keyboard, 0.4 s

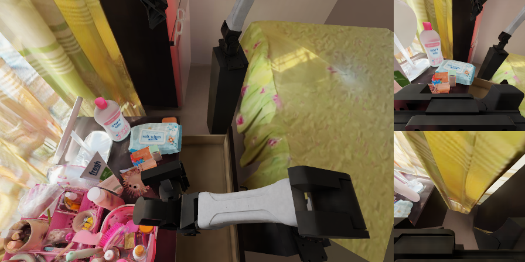R -167 486 729, -71 69 -16, -22 0 98, 74. L -88 629 196, -27 37 89, 95 -5 31, 50. Camera 714, 0 88 47, 100 0 0

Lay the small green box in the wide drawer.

L> a11 f4 w13
